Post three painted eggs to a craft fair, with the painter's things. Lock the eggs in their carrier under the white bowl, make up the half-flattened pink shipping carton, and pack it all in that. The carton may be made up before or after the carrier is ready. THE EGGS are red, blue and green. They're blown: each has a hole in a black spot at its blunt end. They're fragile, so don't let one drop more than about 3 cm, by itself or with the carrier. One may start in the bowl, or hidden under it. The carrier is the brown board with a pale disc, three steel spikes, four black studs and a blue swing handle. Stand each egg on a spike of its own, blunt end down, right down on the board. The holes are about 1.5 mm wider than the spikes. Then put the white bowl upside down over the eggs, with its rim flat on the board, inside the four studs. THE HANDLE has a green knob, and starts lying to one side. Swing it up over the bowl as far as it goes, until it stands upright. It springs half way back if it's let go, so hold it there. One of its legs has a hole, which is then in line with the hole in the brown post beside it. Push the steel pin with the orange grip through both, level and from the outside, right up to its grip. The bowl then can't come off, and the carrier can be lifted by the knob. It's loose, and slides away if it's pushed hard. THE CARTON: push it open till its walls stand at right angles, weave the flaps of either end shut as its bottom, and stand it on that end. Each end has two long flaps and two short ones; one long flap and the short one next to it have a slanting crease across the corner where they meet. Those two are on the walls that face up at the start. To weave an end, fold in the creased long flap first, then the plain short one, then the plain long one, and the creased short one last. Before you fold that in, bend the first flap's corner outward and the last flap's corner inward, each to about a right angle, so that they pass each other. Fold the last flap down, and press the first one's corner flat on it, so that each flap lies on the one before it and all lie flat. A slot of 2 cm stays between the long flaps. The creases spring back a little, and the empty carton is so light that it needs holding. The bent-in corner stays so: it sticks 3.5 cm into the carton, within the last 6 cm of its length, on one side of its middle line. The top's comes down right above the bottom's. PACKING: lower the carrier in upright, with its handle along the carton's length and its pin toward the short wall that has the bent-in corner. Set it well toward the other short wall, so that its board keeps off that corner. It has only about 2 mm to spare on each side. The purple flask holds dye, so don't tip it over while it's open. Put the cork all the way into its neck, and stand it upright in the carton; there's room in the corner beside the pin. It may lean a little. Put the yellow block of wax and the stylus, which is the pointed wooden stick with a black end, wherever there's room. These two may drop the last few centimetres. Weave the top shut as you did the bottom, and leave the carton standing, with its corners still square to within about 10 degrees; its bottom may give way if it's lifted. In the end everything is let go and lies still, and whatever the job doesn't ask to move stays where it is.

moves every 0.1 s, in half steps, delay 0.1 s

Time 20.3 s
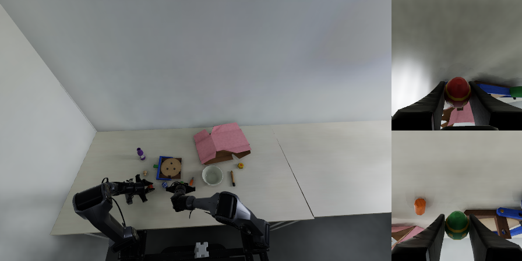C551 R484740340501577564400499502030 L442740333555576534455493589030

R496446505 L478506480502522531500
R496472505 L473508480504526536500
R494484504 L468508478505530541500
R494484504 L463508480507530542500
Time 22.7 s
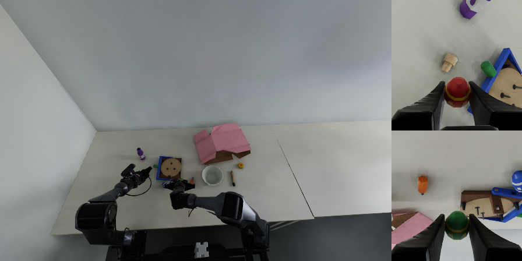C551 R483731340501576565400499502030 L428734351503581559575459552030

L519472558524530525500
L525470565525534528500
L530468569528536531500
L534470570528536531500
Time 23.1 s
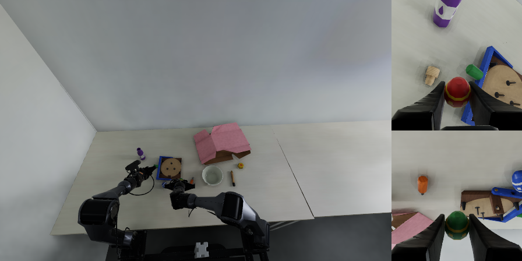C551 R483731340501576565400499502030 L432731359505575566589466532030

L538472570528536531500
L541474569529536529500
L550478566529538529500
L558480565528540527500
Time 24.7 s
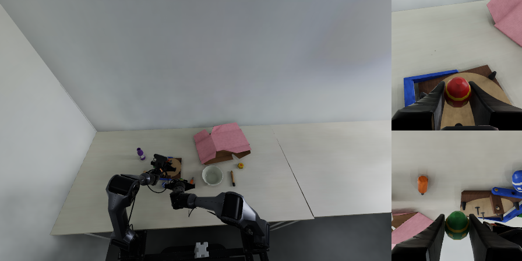C551 R483731340501576565400499503030 L461736378529558576594497466030

L524494516510508498500
L522494515510508498500
L522494515510508498500
L519490517510506498500
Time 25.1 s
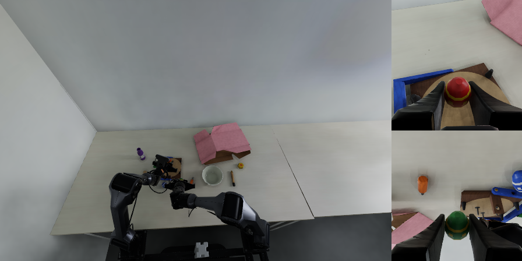C551 R483731340501576565400499503030 L463739378532557576593498463030

L515486515508504497500
L513484516508504497500
L512484514508504497500
L512484514508504497500
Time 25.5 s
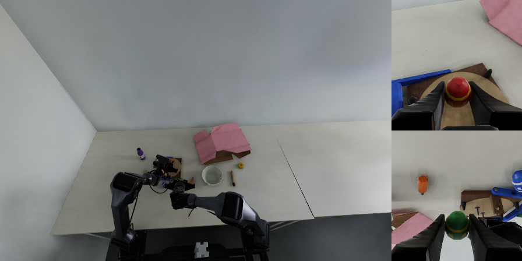C551 R483731340501576565400499503030 L464739378532557576592498462030

L512484514508502497500
L510486513506502496500
L510486513506502496500
L510486513506502496500
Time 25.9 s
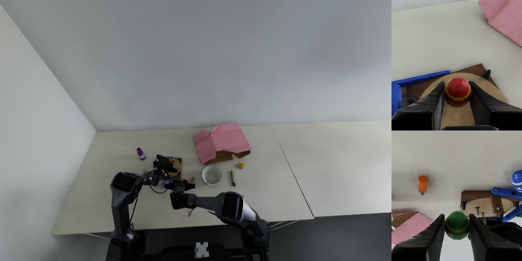C551 R483731340501576565400499503030 L464739378533556576592498461030

L510486513506502496500
L510486513505502498500
L508486512505502498500
L508486512505502498500
L508486512505502498500
L508486512505502498500
L508486512505502498500
L507490509
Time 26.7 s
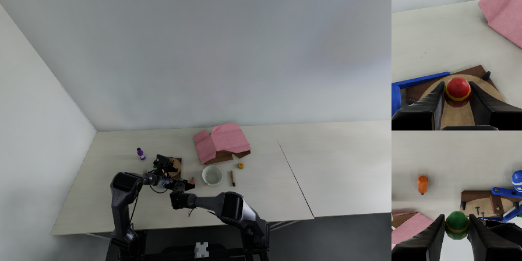C551 R483731340501576565400499503030 L465738379533555576592498461030

L504494506
L503496503
L501496503
L501496503
L501496503
L501496503
L501496503
L501496503
L501496503
hold
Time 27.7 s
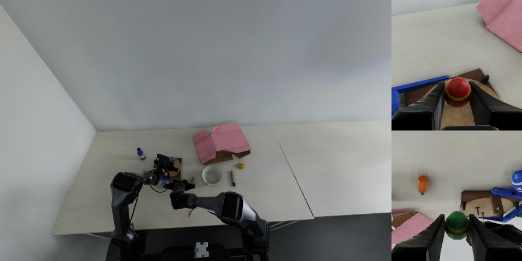C551 R483731340501576565400499503030 L465737380534555577592498461030

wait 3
L500506500501500498500
L500512500
L498514499502500496500
L497512497
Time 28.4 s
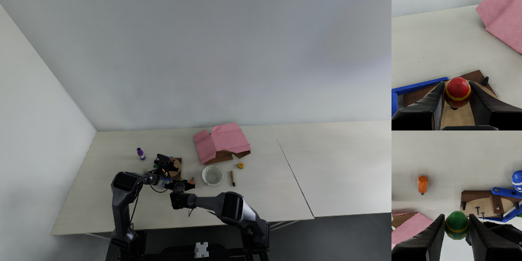C551 R483731340501576565400499503030 L466738380535553577592498460030

L495508496
L493506495
L492508494
L492508494
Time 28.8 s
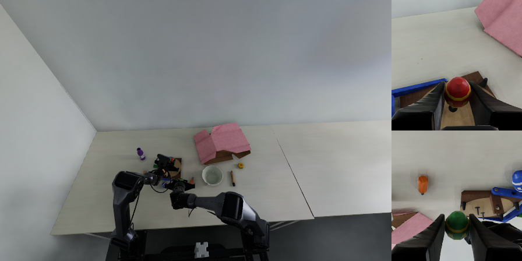C551 R483731340501576565400499503030 L466738381536552578591497460030

L492510494
L492508494
L492508494
L492508494
L492508494
L492508494
L493508495
L495506496
L497504497
L498504499
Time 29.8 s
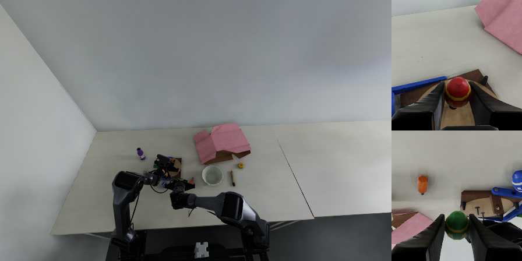C551 R483731340501576565400499503030 L466739380536553577592497460030

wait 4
L496502498
L494502498
L494502498
L496502498
hold
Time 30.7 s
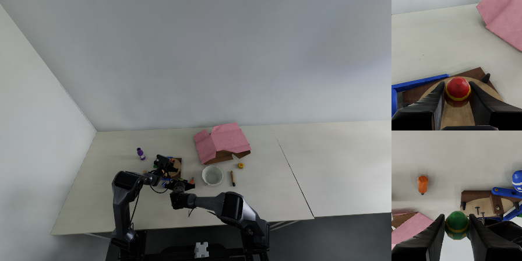C551 R483731340501576565400499503030 L465739380535553577592497460030

hold
hold
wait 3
L503502499
hold
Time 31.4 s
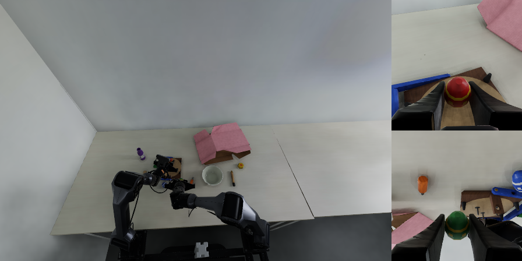C551 R483731340501576565400499503030 L465739380535553577592497460030

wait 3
L502506501
L502510501
L502514501
L500518500
L500518500
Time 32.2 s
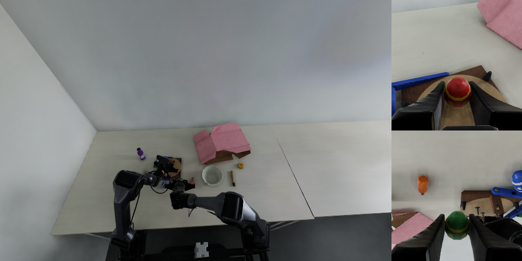C551 R483731340501576565400499503030 L465741380536553577592496460030

L499516502
L499512502
L497506501
L497504501
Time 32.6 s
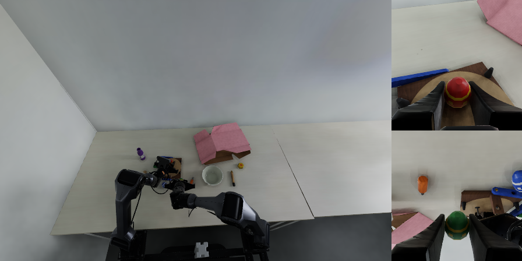C551 R483731340501576565400499503030 L465743380536552577591496460030

hold
hold
L497502501497500501514
L497502501497500501511
L497502501497498501506
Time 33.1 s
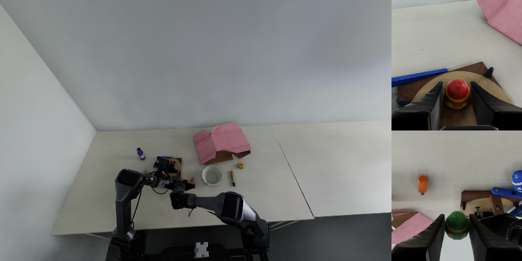C551 R483731340501576565400499503030 L465743380536553577592496460037

hold
hold
hold
L495472491
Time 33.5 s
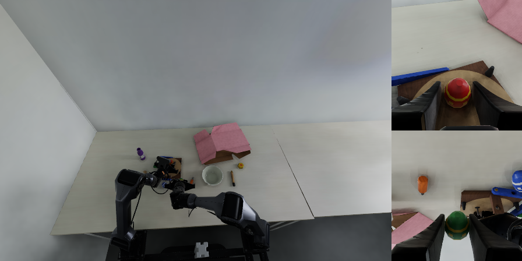C551 R483731340501576565400499503030 L465743379536553577592496460040

L491444481
L489422474
L473420471499496502500
L458426472498492504500
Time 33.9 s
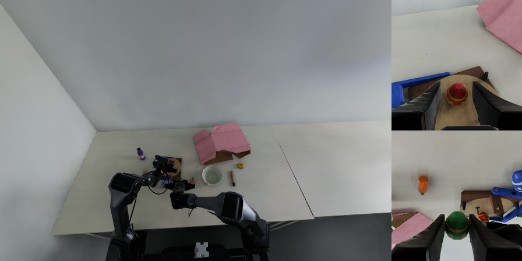C551 R483731340501576565400499503030 L464735377535553577592497461040

L449434472496490505500
L439442470494486504500
L433448468493484506500
L432452465493482506500
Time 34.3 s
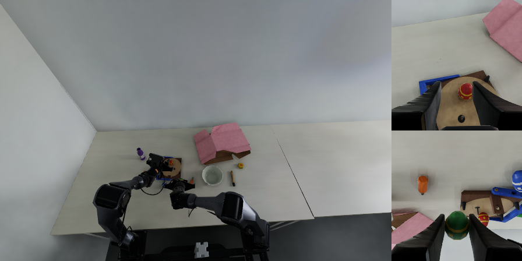C551 R483731340501576565400499503030 L456724373529555578594498466040

L433456459491482505500
L430458454492480503500
L432460450490480502500
L434462445490482502500
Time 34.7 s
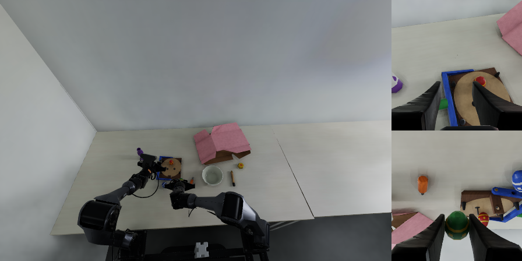C551 R483731340501576565400499503030 L444715366518559579597499478040

L436464441490482502500
L445472445493484501500
L446476441493482501500
L447478435491482501500
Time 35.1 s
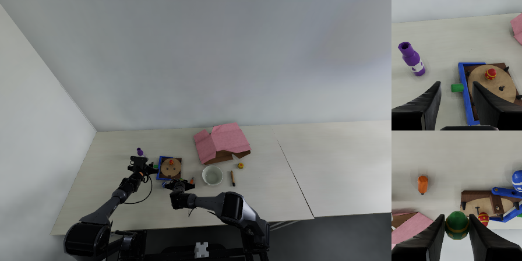C551 R483731340501576565400499503030 L435710358511562578599500486040

L456482445493484501500
L458486439491484501500
L457486432491482501500
L453486424491480501500
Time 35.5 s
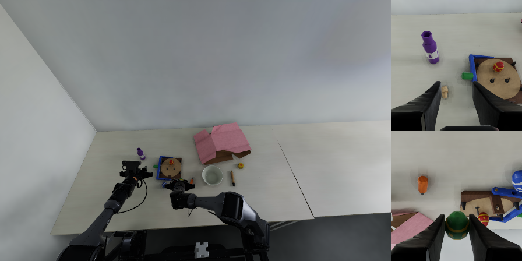C551 R483731340501576565400499503030 L428706349504565576600499495040

L454492418491480501500
L458496413489480500500
L462498413490482498500
R493506480485502509500 L475500440492488499500
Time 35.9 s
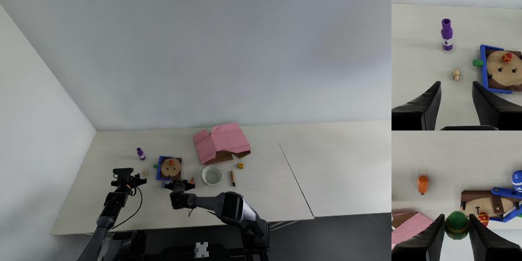C551 R483731340501576565400499503030 L420703334495568573600499507040

R486514462473506519500 L487502469496494500500
R475516446463508526500 L496502488
R466516441461506531500 L498502495
R458510439459506535500 L498502495
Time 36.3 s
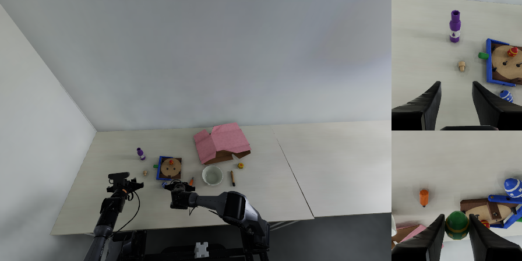C551 R482733333496586552401490509030 L419704331494569572599498510040

R454504440461506538500 L498502495
R450498443463508537500 L497500497
R449494444465508537500
R446488447464510539500
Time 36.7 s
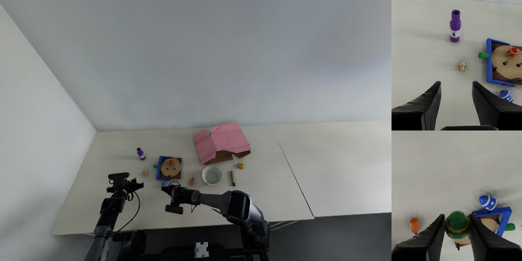C551 R474732324481592534405474518030 L419704331494570572599498510040

R442482452465510542500 L497500497
R441476460470512542500 L497500497
R439470464472514542500 L497500497
R440466473472516542500
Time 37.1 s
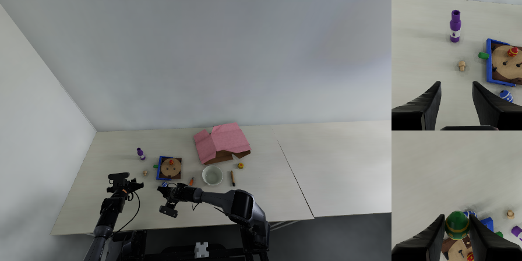C551 R464728317463591519414458530030 L419704330494569572599498510040

R441460480473518543500
R443456492475522544500
R446454499476526542500
R452456512479530541500
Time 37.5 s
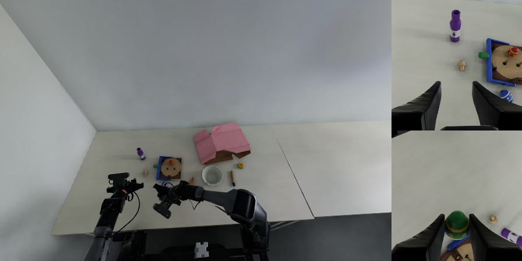C551 R454721314445583511429446546030 L419704330494569572599498510040

R457456521480534537500
R462458534481538535500
R468460541482540534500
R471462549482542534500
